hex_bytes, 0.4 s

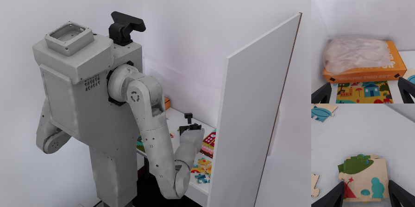R 179 1287 1590, -16 62 77, 98 5 17, 57. L -120 1154 1780, 60 35 72, 76 2 -65, 89. Camera 1307, 0 56 83, 100 0 0

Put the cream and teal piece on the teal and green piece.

80E80D8057F58037F77CB80080080080080080001D
